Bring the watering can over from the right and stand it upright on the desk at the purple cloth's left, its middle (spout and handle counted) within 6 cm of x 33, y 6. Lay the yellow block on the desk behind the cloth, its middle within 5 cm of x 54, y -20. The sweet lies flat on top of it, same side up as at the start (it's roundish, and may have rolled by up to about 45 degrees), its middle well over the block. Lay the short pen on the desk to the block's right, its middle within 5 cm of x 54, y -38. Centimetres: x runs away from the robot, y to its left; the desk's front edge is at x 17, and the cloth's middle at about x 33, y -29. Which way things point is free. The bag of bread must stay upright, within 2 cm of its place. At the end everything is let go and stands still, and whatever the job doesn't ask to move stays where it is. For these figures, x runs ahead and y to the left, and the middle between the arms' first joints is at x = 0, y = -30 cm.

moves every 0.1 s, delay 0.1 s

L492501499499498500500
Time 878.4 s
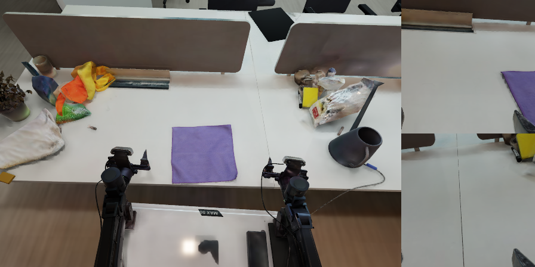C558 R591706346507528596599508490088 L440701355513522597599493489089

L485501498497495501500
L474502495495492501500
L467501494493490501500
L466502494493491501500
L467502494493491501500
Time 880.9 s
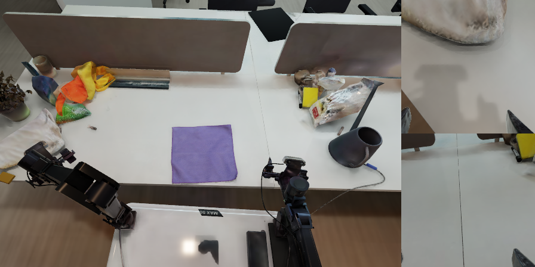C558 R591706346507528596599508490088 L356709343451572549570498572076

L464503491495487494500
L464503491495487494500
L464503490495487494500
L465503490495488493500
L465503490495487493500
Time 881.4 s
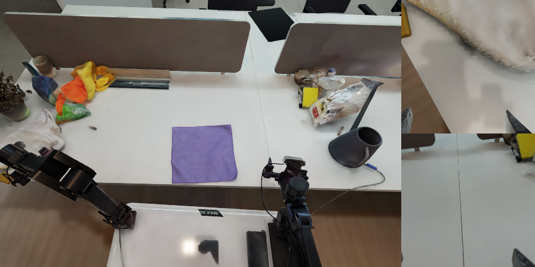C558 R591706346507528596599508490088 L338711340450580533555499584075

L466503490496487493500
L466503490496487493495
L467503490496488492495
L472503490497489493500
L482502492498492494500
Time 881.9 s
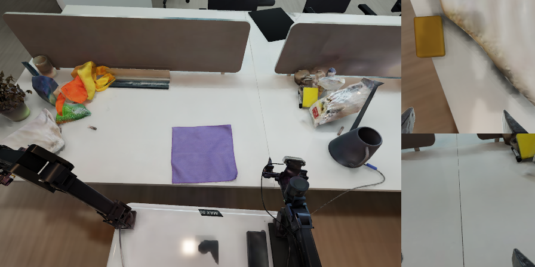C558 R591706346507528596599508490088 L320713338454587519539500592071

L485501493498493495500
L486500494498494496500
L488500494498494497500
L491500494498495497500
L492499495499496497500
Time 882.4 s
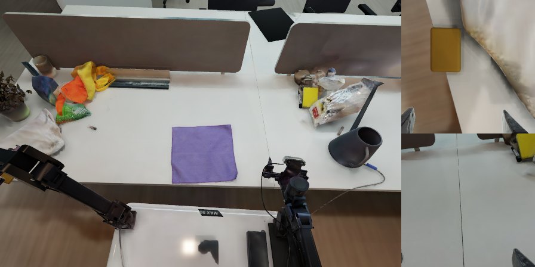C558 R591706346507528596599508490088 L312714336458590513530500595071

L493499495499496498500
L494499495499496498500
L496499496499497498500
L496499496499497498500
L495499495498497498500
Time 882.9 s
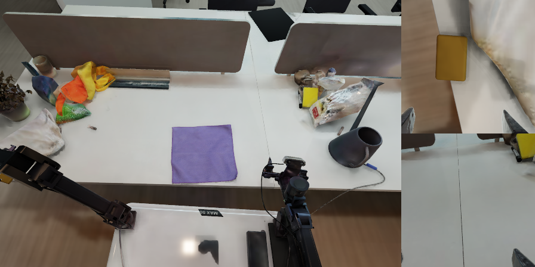C558 R591706346507528596599508490088 L309714336460591511526500597071

L497498496
L500498496
L501498497
L501498497
L501498497
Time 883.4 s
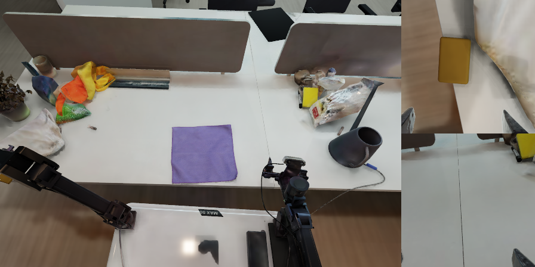C558 R591706346507528596599508490088 L307714335461592509524501597071

L500498497
L500498498
L500498498
L500498498
L501498498
L501498498
L500498498
L500498498
L500498498
L500498499
L500498499
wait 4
L492512500500502501500
L484524500501504501500
L485525501501504500500
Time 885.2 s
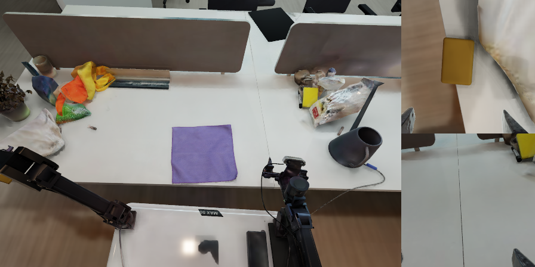C558 R591706346507528596599508490088 L306716334461592508524501597071

L485526502500505500500
L482527505501505501500
L486522504501504501500
L492517502
L492511504
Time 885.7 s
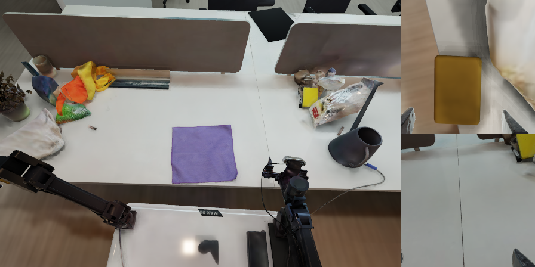C558 R591706346507528596599508490088 L300729334463592510528501596071

L492510505
L496510504
L497507503
L497505504
L498504503
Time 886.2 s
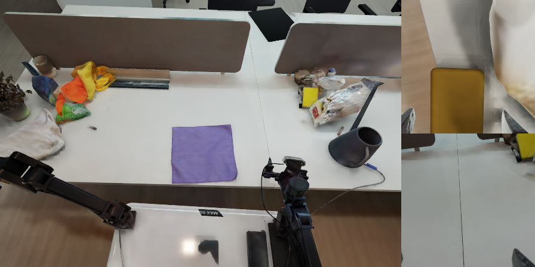C558 R591706346507528596599508490088 L298732335462592510528501596071

L499504502
L500504502500501500460
L501504502500501500460
L501504501500501500460
L501504501500501499463
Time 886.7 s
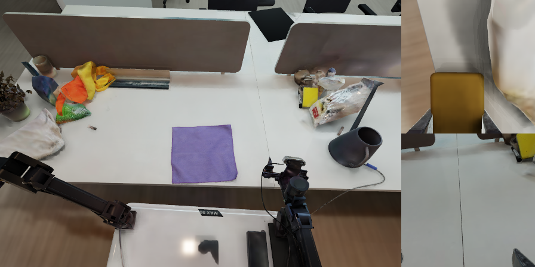C558 R591706346507528596599508490088 L297732335461591511529501596036

L502504501499501499467
L502504501499501499467
L502504501499501499467
L504493501
L506481501
L507469501
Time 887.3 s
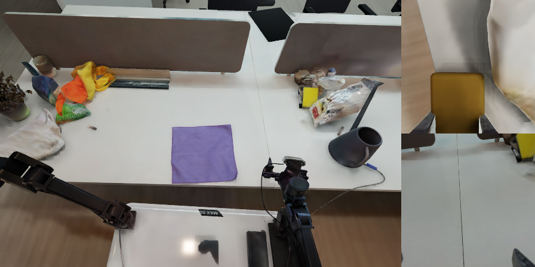C558 R591706346507528596599508490088 L298732335462592510528501596034

L505459502
L504462502
L505470502
L504484502
L503493502
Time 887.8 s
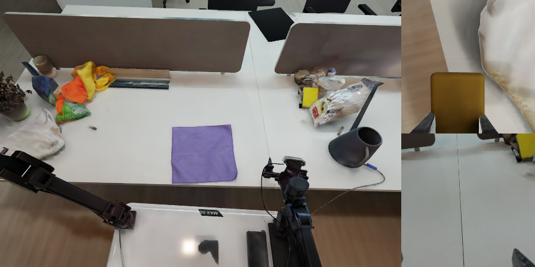C558 R591706346507528596599508490088 L299718335462592510528501596034

L501497502
L501497502
L501497502
L501497502
L501497502
L500497502
L500496502
L500496502
L500496502
L500496502
L500496502
L514495509501503501490
L527495515501505501490
L524495515501505502490
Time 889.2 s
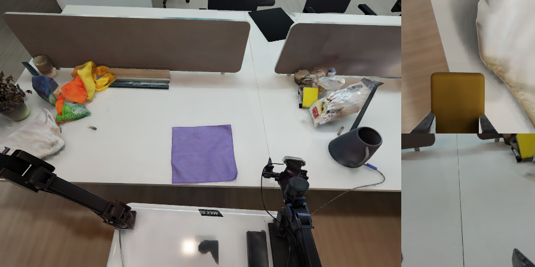C558 R591706346507528596599508490088 L303717335464593510530501596034

L523496517501505502490
L528498517501505501490
L531497517500505501490
L531496518501505501490
L531497517501505501490
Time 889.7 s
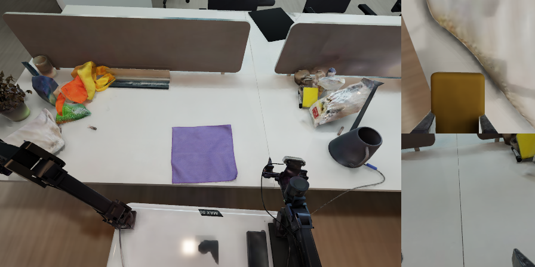C558 R591706346507528596599508490088 L318715343464592514539501592034

L530499516501505501490
L531499518501505501490
L531499518501504501490
L531499517500504501490
L531500516500504501490
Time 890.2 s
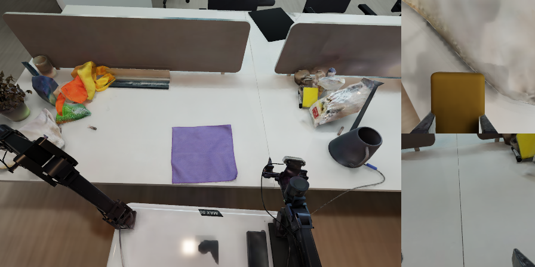C558 R591706346507528596599508490088 L335714351465592518547501588034

L532501516501504501490
L531501516501504501490
L531501517501504500490
L532501517500504500490
L532501516500504500490
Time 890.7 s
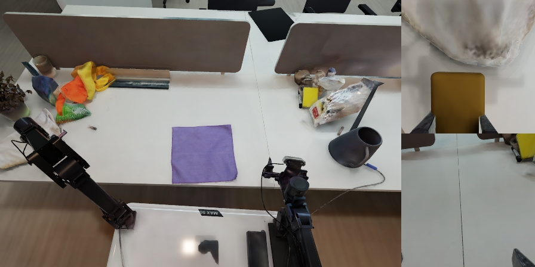C558 R591706346507528596599508490088 L351713358466592521555501584034

L532502516500504501490
L532503516501504501490
L532503516501504500490
L532503516501504500490
L532503516500504500490
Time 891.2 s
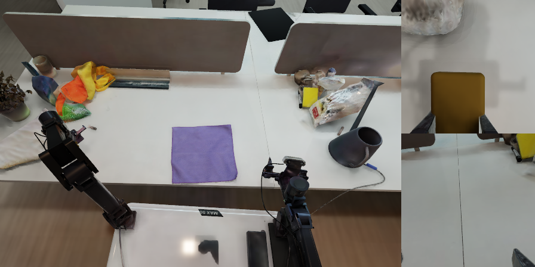C558 R591706346507528596599508490088 L368714365468592524562501579034

L532503516500503500490
L532504516500503500490
L533505515500504500490
L532504515500504500490
L532504515500504500490
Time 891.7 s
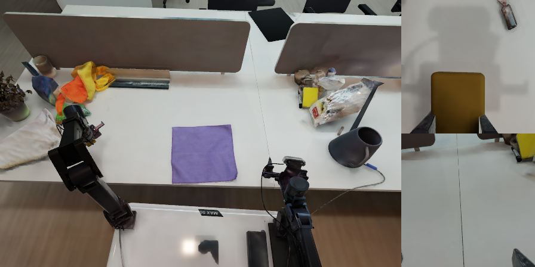C558 R591706346507528596599508490088 L384714373470592526569501573034

L532504515500503501490
L532504515500503501490
L531504515500503500490
L532505515500504500490
L532505515500504500490
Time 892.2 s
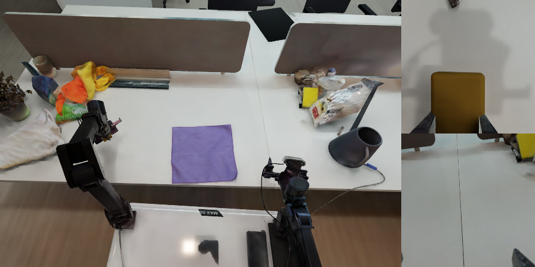C558 R591706346507528596599508490088 L401715380472591529575501566034

L532505516499503500490
L532505517499503501490
L532506515499503501490
L531506513499503500490
L531506514499504500490
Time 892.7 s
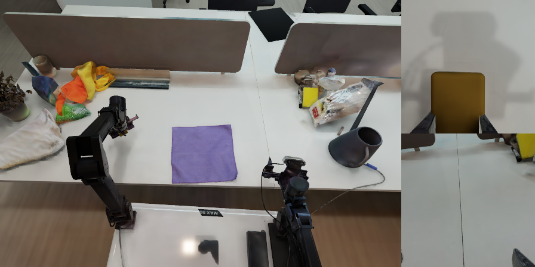C558 R591706346507528596599508490088 L417716387474591532580501560034

L531506514499504501490
L531506514499503501490
L533506515499503501490
L531506515499503501490
L531506514499504501490
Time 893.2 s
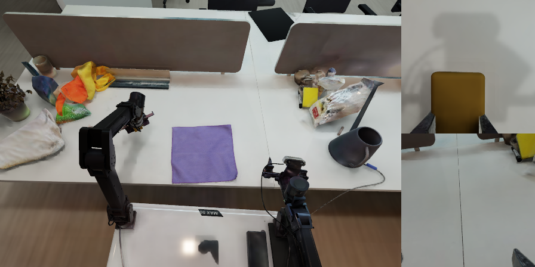C558 R591706346507528596599508490088 L433718395477591534585501553034

L531506514499504501490
L531506514499504501490
L532506514499504501490
L532506514499504501490
L531506513499504501490
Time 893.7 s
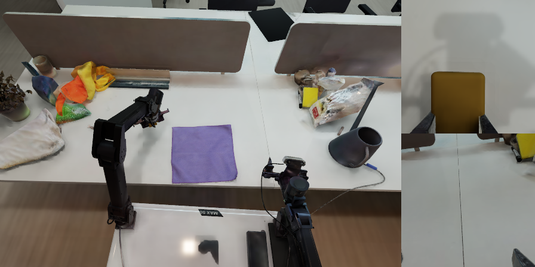C558 R591706346507528596599508490088 L450719402480591536589501545034

L531507513498504501490
L531507514498504501490
L531507513499504501490
L531507513499504502490
L531507514499504502490
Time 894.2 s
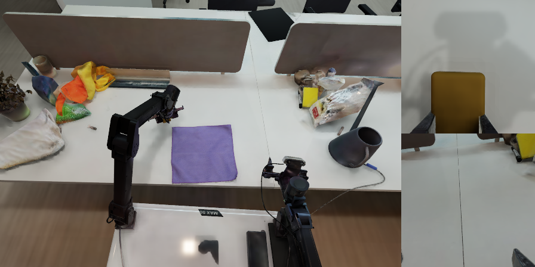C558 R591706346507528596599508490088 L466720410484591537593501538034

L531507513499504502490
L530509513498503501490
L530512513498503501490
L529514512498503502490
L523520508499502502490
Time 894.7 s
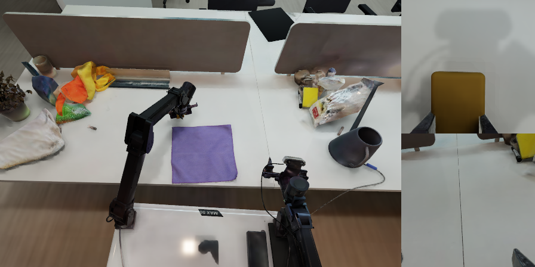C558 R591706346507528596599508490088 L482723417487591538595501531034

L518524505
L509524504
L503520504
L500513503
L499509502
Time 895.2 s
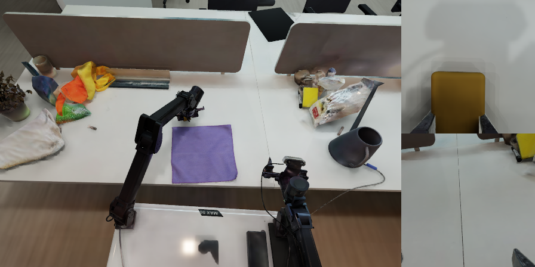C558 R591706346507528596599508490088 L489731419487592538596502529034

L498507500
L498506499
L498506499499499501530
L498505499499499501530
L498505499499499501525
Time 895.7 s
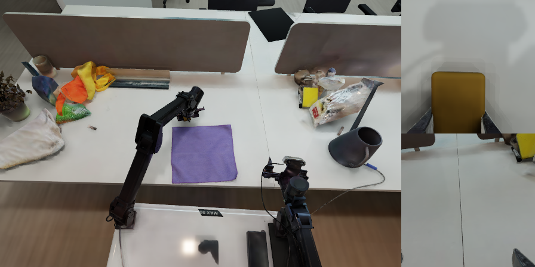C558 R591706346507528596599508490088 L489732420487591538596502529047

L498506499499499501506
L498506499
L498506499
L498505499
L499495496
L500484493
L501476490
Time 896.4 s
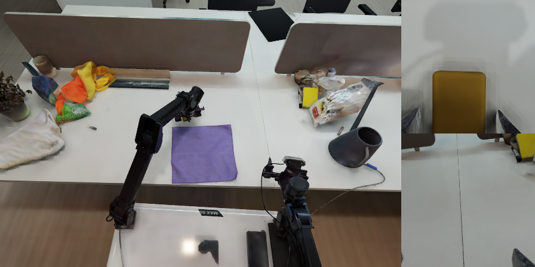C558 R591706346507528596599508490088 L489731419486592538596502529062

L503470491
L502478493
L499488494
L498496496
L498498498
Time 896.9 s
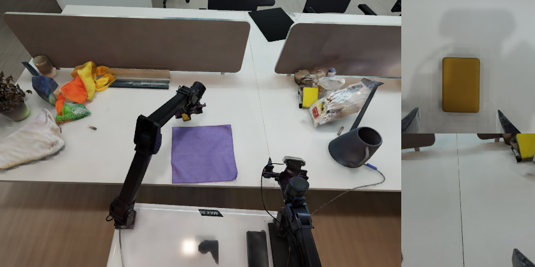C558 R591706346507528596599508490088 L490721416487592538596502529062

L499499499
hold
hold
hold
hold
hold
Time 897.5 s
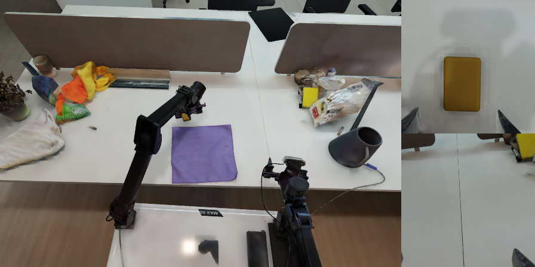C558 R591706346507528596599508490088 L490721416486592538596502529062

hold
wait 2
L492500498500499500500
L484499497500497500500
L474498497501494500500
L465498498501492500500
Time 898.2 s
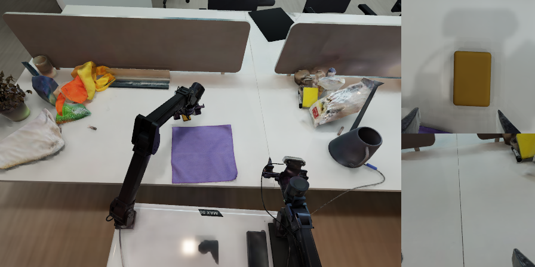C558 R591706346507528596599508490088 L487721414484592536595504531062

L463499498501491500500
L463499497502491499495
L463499496502491499495
L465498497501492499500
L465498497501492500500
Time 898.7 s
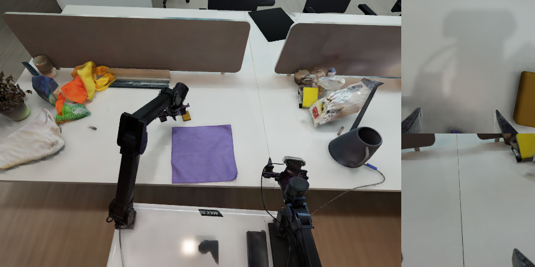C558 R591706346507528596599508490088 L469720411479592534590504544058

L463500495501491500500
L464500496501492500500
L464499496501492499495
L463499496501492499495
L465500495501492499500
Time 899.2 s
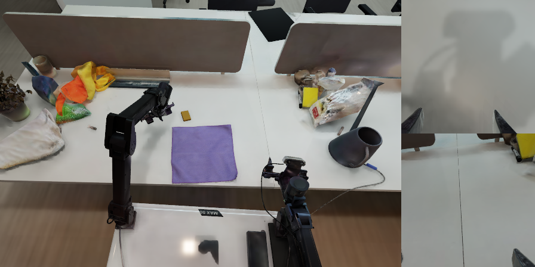C558 R591706346507528596599508490088 L451719409474591531583504556055

L465501495501492499500
L465501495500492499500
L466500496500492499500
L465501495501492499495
L465501494501492499495
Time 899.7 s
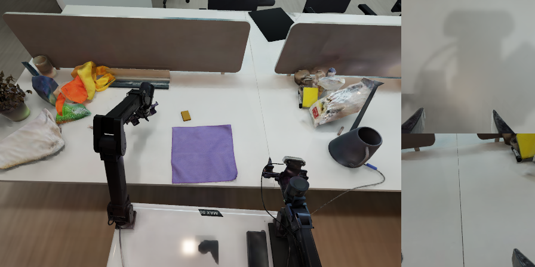C558 R591706346507528596599508490088 L433719406470591528573504568053

L466501495500493499500
L465501496500493499500
L465501495500493499500
L465501494500493499500
L465501494501493499495
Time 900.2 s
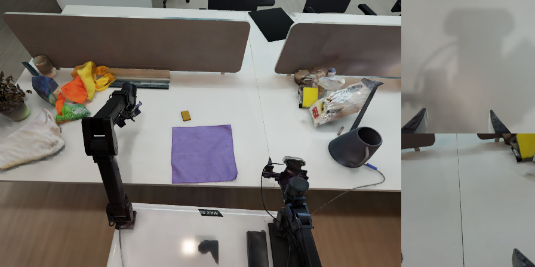C558 R591706346507528596599508490088 L416718403466591523563504578050

L465501495501493499495
L466501495500493499500
L465501495500493499500
L465502495500493499500
L465504494499493498500
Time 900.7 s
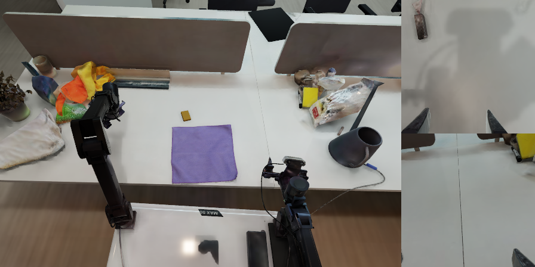C558 R591706346507528596599508490088 L398717400463591520551502586045

L470504495499494498495
L475505496499496499495
L481505497499497499500
L485505498499498498500
L487504499500498498500
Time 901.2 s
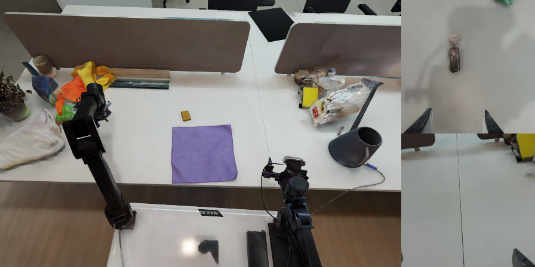C558 R591706346507528596599508490088 L385717398461591515542503591041

L490504499
L495505500
L496505501499500499500
L494505501499499499500
L492504500
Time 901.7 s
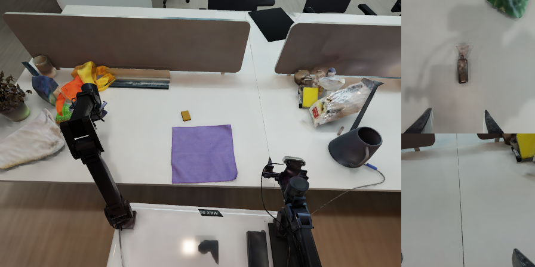C558 R591706346507528596599508490088 L381717397461591515540502592041

L491504499499498499500
L493504499
L497505500
L499505500
L499504501
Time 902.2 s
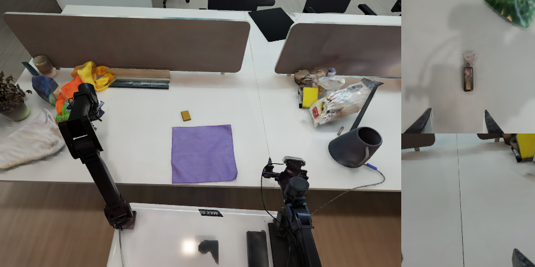C558 R591706346507528596599508490088 L378717397461591513538503593041

L499504501
L499504501
L499505501
L499505501
L499505501
L499504501
L499504501
L499504500
L500505500
L499505500
L497519503
L494533506
L494533506
L493526505
L492522506
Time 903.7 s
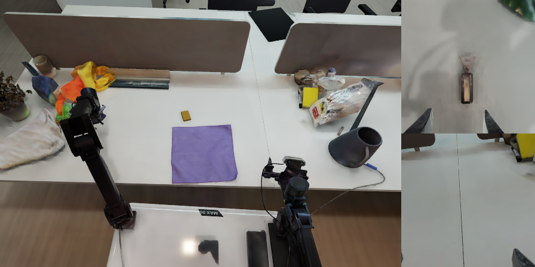C558 R591706346507528596599508490088 L377725398461591512537504593041

L493521505
L495519503
L496514503
L497511503
L498511502
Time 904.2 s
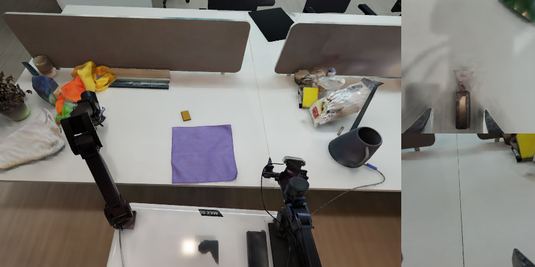C558 R591706346507528596599508490088 L374731399461591513537503593041

L498511502
L498510502
L499511501
L500511500
L500510499
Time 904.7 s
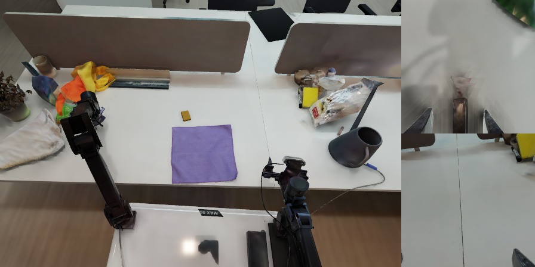C558 R591706346507528596599508490088 L373732400460591514537502593041

L501511499499501498460
L501511499499501498460
L501510497498500498474
L501510495497500498489
L501511495497500498489
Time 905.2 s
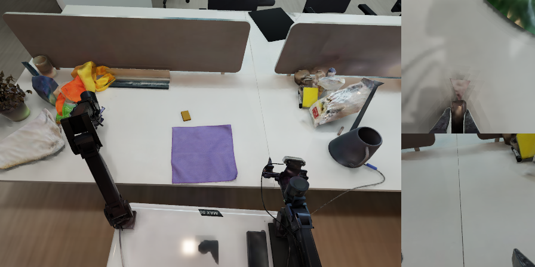C558 R591706346507528596599508490088 L373732401460590516538501593012

L501511495497500498490
L501501495497500498490
L501491495497500498490
L500484497
L499477499
L499481500
L500488500
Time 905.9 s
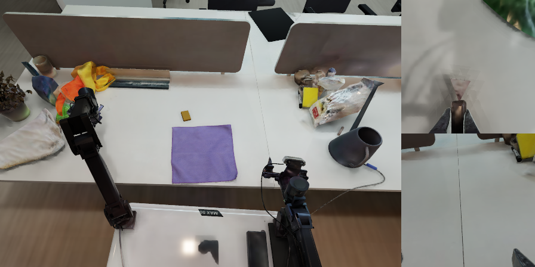C558 R591706346507528596599508490088 L374726400461591513538503593012

L500496499
hold
hold
hold
hold
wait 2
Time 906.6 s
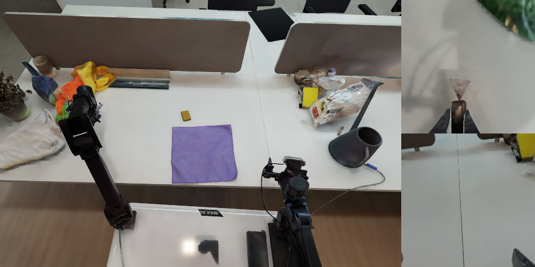C558 R591706346507528596599508490088 L374724400461591512537503593012

hold
hold
R505498500 L507500502500502500490
R511497500499500500500 L515500503500504500490
R518494499497500499495 L527499505500507500490
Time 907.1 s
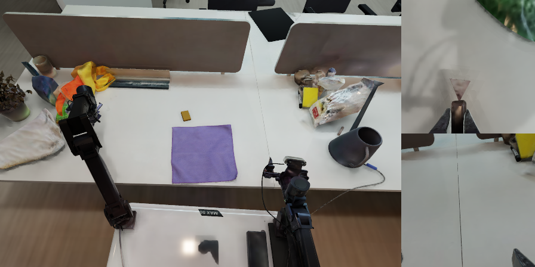C558 R593706346508529595599508489088 L374724400462591513538503592012

R522492499497499499495 L537499507501509500490
R522491499497499499500 L538499508501509500490
R521490500498497499495 L537498508501509500490
R522488500498497498495 L538498507500509500490
R522488500498498498500 L537499506500509500490
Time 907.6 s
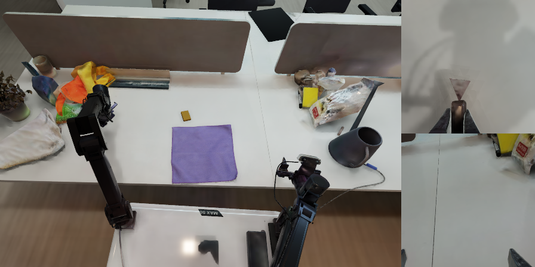C558 R606704344512536593598508484081 L391723402464592518551503586012

R522488500498498498495 L537499506500509500490
R524489500498498498495 L537499506500509500490
R524490500498498498500 L536499506500509501490
R524490500498498498496 L536499506500508501490
R524490500498498498500 L537499506500508501490
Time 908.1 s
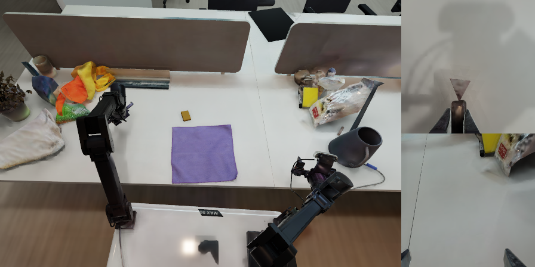C558 R618700343513540591598507483074 L409722405468592523563502577012

R523491499497498498500 L535499505500508501490
R523492499497499499495 L535499504500508501490
R524492499497499500495 L536499504500508501490
R523492499497499500500 L535499504500508501490
R523492499497499500495 L535499504500508501490
